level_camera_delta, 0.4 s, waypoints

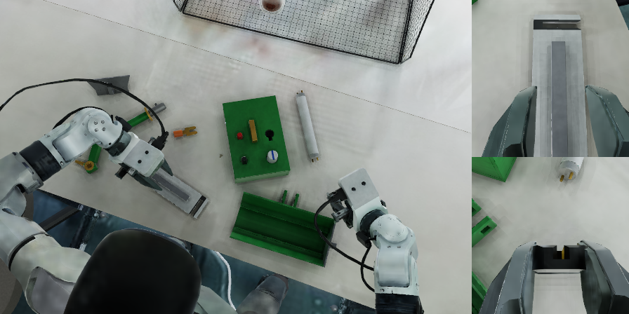R 187 831 168, -35 71 61, 87 2 49, 28. L -146 835 195, 58 71 -40, -56 -1 -83, 30. Camera 889, -1 96 28, 100 1 0

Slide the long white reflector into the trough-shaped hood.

R500496501501500500487 L500500500500500500501
